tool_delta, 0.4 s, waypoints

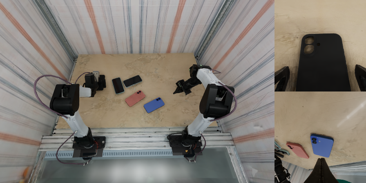R 259 747 416, -52 85 -5, 46 23 -86, 0. L -315 822 567, -1 62 79, 100 -1 2, 93. Camera 849, 0 87 50, 100 0 0

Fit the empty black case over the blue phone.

R500500500499500499500 L488500514499503501501
